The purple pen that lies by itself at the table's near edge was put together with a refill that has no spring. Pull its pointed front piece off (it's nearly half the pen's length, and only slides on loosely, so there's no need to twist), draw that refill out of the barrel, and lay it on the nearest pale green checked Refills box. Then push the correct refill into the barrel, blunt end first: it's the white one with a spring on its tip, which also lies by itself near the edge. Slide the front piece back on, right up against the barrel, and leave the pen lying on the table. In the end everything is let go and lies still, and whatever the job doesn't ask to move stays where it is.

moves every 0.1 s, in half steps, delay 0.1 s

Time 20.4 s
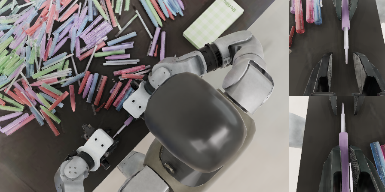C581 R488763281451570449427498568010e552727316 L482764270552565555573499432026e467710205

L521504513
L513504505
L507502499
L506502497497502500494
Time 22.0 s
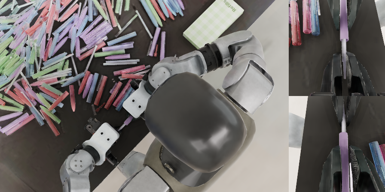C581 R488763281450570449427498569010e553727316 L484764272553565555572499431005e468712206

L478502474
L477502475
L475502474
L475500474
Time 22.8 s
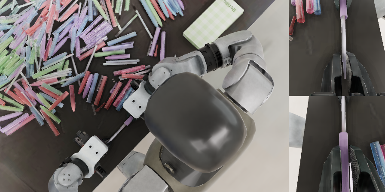C581 R488763281450570449427498568010e553727316 L477764264553565555572500431005e468709204

L474500472
L477500475
L485500484
L492500491
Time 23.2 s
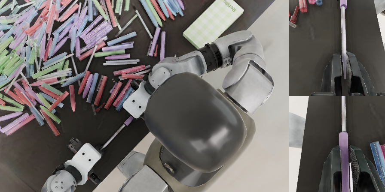C581 R488763281450570449427498568010e553727316 L474764260553565555572500431005e468708203

R500500500499500499514 L497500497
R500500500500500500510
R500500500500500500505
hold
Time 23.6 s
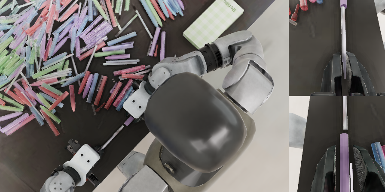C581 R488763280451570448427499568020e552727316 L473764260553565555572500431005e468708203

hold
hold
R492500494
R483500485
R478502480
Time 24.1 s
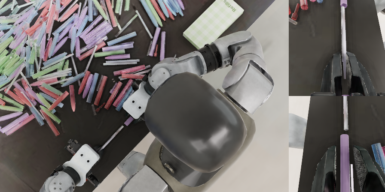C581 R487762279451569447426499568020e551727315 L473764260552565554572499431005e468707203

R478504482
R478506482
R478506482
R483506488
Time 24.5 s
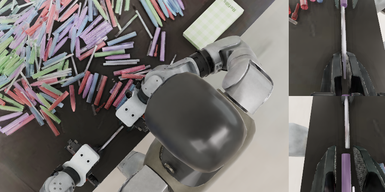C581 R483762274451569447426500568020e546729313 L473764260552566554572499431005e468707203

R483508488
R481508485
R477506481
R478508485
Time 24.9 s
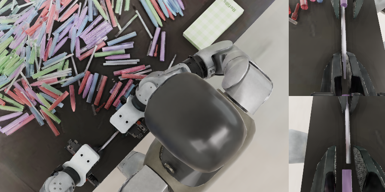C581 R480763270451569447427500568020e542731311 L473764260552566554572499431005e468707203

R486508494
R494506500
R497504503504500499494
R497502503503500500494
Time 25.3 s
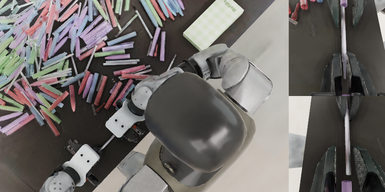C581 R479764269452570448427500568018e540731309 L473764260552566554572499431005e468707203

R497500503503500500490
R497500503501500501491
R499500501500498500494
R500500500500498500495
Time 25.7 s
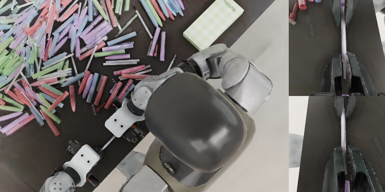C581 R478764270451571449427499569005e540731309 L474764260553566554572499430005e468707203

R500500500500498500495
hold
R500500500501500499504
hold
L499500501500500500522
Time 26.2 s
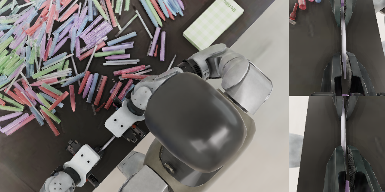C581 R478764270451571449427499569005e539731309 L474764260553566554572499430005e468707203

L499500501500500500522
L500500500500500500513
hold
hold
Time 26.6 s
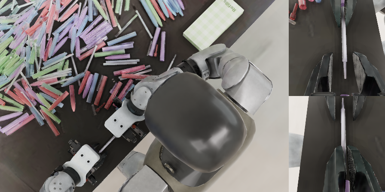C581 R478764270451571449427499569005e539731309 L473764260553566554572499430025e468707203

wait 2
R500488500 L499494499
R500478500 L499490499
R500470500 L499486499
R500474500 L500484503
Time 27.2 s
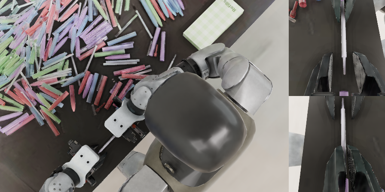C581 R478761270451572450427499568005e538731310 L473763259552567553572498431025e468706203

R503478506 L500478503
R505478509 L500474503
R508482512 L498478504
R510488513 L501482507
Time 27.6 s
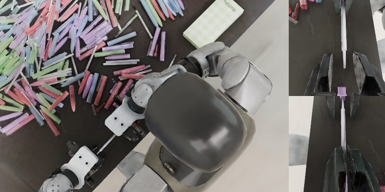C581 R479758271452571449427499568005e538730311 L473761258552567553572498431025e467704202

R510492513 L500488506
R510492510 L501488504
R508494509 L501490504
R508496509 L501490504
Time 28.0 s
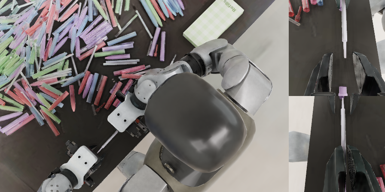C581 R481756273451571450427498568005e539729312 L472760258552567553572498431025e467703202

R508498509 L501490504
R507498507 L501490504
R507496507 L501490504
R507496507 L501490504
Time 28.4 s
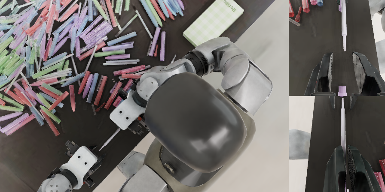C581 R482756274451571450427498568005e541729313 L472759258552567553572498431025e467702202

R507496507 L501490504
R507496507 L501490504
R507496507 L501490504
R505498509 L501490504
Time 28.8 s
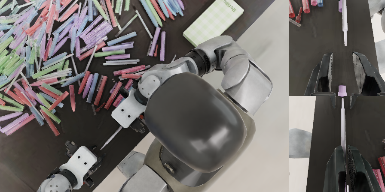C581 R483755275451571449427498568005e542728314 L472759258552567553572498431025e467702202

R505498509 L501490504
R507498507 L501490504
R504496504 L501492504
R503498503 L503492506
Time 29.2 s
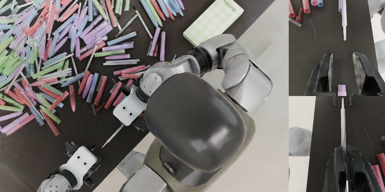C581 R484754276451571449427498568005e543728315 L472759258552567553572498431025e467701202

L503492506
L503492506
R503502503 L501492504
R503502503 L501492504
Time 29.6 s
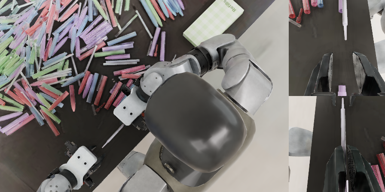C581 R484754276451571449427499568005e543728315 L472758258552567553572498431025e467701202

L501494504
L501496504
L501496504
L501496504
L501496501
L501496501
L500496503
L500496503
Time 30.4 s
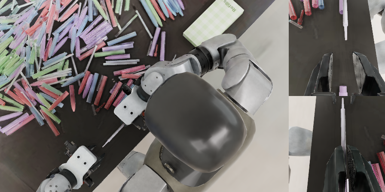C581 R484754276451571449427499568005e544728315 L472758258552566554572499431025e467701202

L500496503
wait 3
R507500510 L500498500
R515498519500502500500 L499498499
R519496523500504503500 L497500497
R519492520 L496502496
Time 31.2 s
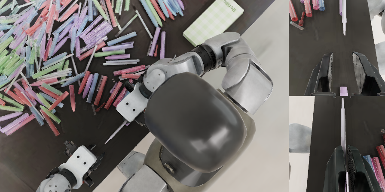C581 R487755279451571450428499570005e547727316 L472758259553566554572499431025e467701202

R518494522500504503500 L496502496
R518492522 L496500496
R519494523499504501500 L497500497
R515494519 L497500497
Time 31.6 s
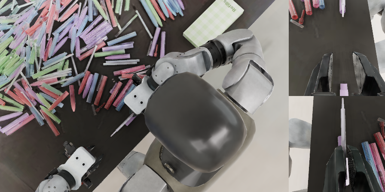C581 R490754283450571451430499571005e553726317 L471758258552566554572499431025e467701202

R515494519500502503500 L497502494
R516494520500504503500 L496502496
R519496523 L496502496
R519494523499504501500 L497502497
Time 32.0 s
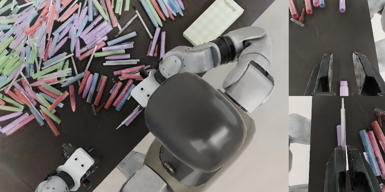C581 R494754287448571452432499573005e558723318 L471758257552566554572499431025e467701202

R519494523 L497500497
R519494523500504503500
R518494525 L497500497
R515494522500504503500 L497502497
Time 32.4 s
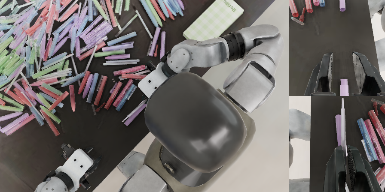C581 R498754292447571453434499575005e565720318 L470758257552566554572499431025e467701202

R515496522 L496502496
R518498525500504500500 L496502496
R519500529500506500500 L497500497
R519500529500506500500 L497500497
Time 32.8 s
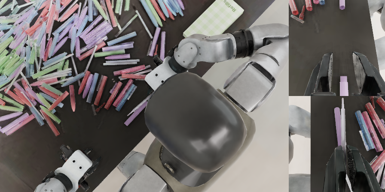C581 R502753295446570454435499576005e571717317 L470758256553566554572499431025e467702202

R520500530 L497500497
R520500530501506501500 L496502496
R520500530501506501500 L497502494
R516498526e518474502 L497502497
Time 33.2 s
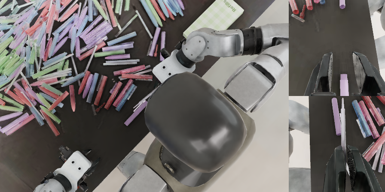C581 R505753299444570455437499578005e575713316 L469758256552566554572499431025e467702202

R515498527500504500500e516474502 L497500497
R518500527500506500500 L497502497
R520502530500508500500 L497500497
R522500532500506500500 L496500496
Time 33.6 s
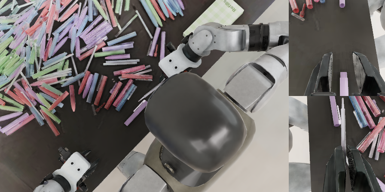C581 R509753303443570457439499579005e579709315 L469758255553566554572499431025e467702202

R520500533500506500500 L496500496
R520500533501506499500 L496502496
R522500532503506500500 L496502496
R519500529 L497502497
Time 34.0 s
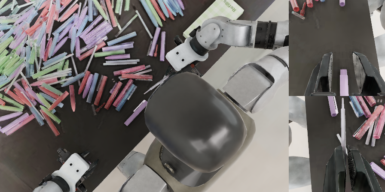C581 R513753308442570458441499581005e581706314 L468758254553566554572499431025e467702202

R519500529500506500500 L497500497
R519500532500506500500 L497500497
R523500533501508499500 L497500497
R524500535501506499500 L496502496
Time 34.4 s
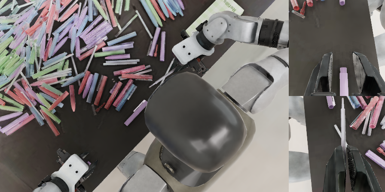C581 R517754312441570460443499582005e583704312 L468758254553566554572499431025e467702202

R524500535501506499500 L496502496
R523500536501506499500 L496502496
R524502535501508499500 L496500498
R520500530501506499500 L496500498
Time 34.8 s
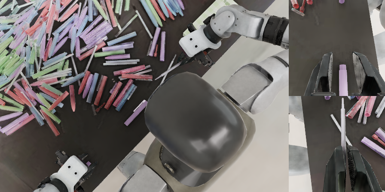C581 R521754316440570461445500584005e584703311 L467758253553566554572499431025e467702202

R522500529500506500500 L496500498
R523500530500506500500 L496500498
R524502535501508499500 L496500498
R524500535501508499500 L494500497
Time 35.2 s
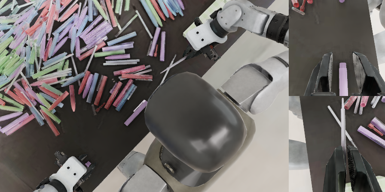C581 R524754320440570462446500584005e585702311 L467758253553566554572499431025e467702202

R524500535500508500500 L494500497
R526500533500508500500 L494500497
R526500533500508500500 L496500498
R523500530500508500500 L496502498
